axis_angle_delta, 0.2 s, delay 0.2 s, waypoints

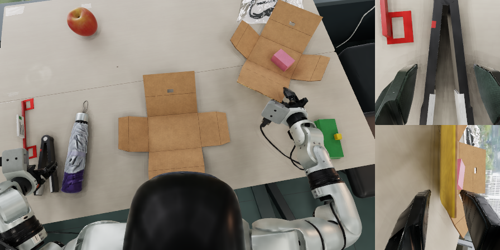R 370 -278 62, 90 6 -44, 44 -25 86, 31. L 163 412 26, 58 8 -81, 17 -99 2, 58. Camera 76 3 671, 31 0 -95, 0 -100 0

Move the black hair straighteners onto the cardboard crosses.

right position: 0.1 0.4 -0.1; rotation: -0.41 -0.74 0.53 0.4; gripper: 2.8
left position: 0.0 0.0 -1.4; rotation: 0.64 -0.13 0.76 0.3; gripper: 5.8
